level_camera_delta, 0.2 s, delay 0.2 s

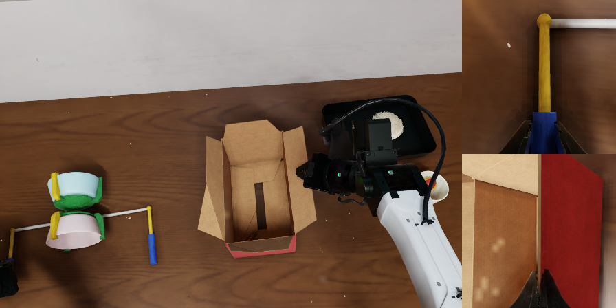R 139 699 329, -55 72 42, 81 58 6, 3. L -527 880 177, -12 77 63, 98 0 19, 14. Camera 896, -1 88 47, 100 1 0

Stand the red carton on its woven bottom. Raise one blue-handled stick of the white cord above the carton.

R498520499497501501497 L500500500500500500486
